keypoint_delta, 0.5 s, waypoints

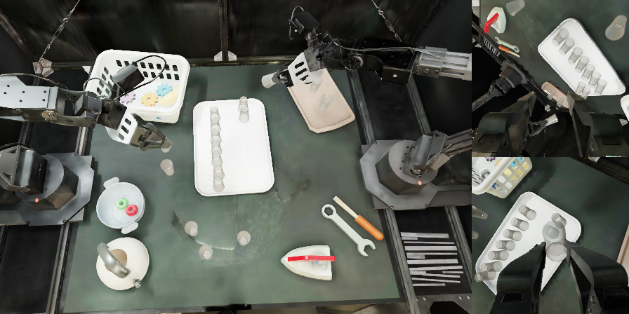R 109 633 505, -61 72 33, 70 29 65, 25. L -157 607 312, 72 69 7, -57 53 63, 52. Camera 842, 0 91 41, 100 0 0

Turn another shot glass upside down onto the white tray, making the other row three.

R389546470595560511608543471 L536567342428514551431579514
